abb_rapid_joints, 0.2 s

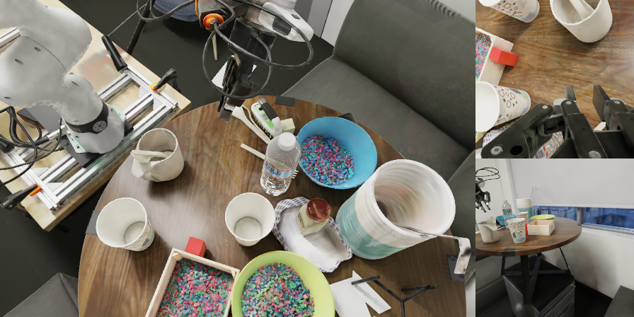R joints 16 -10 21 -119 -27 90 -2, 407 155 157, 6 -58 -81, -69 56 -45, 25. Camera 660 -93 651, -30 34 -89, 74 67 1
MoveAbsJ [16.4,-9.9,21.1,-119.3,-27.3,89.8,-2.3], vmax, fine, tool0;
g_MoveTo 25.4;

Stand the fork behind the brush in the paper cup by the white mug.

MoveAbsJ [15.1,-12.9,18.7,-124.7,-22.6,101.6,4.9], vmax, fine, tool0;
g_MoveTo 25.7;
